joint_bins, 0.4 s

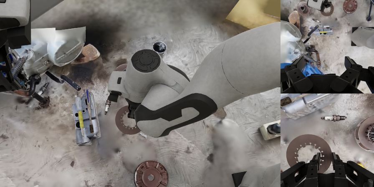R joints 23 14 25 -141 -3 159 -66, 326 75 90, 0 12 -99, 94 -34 -4, 25. L joints 0 -43 0 -125 0 82 45, 299 304 521, 0 0 -100, -100 2 0, 85. Camera 0 104 1019, 37 -6 -93, -17 -99 0

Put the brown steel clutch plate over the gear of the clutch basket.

124 136 117 145 126 115 143 0 128 128 128 128 128 128 128 255
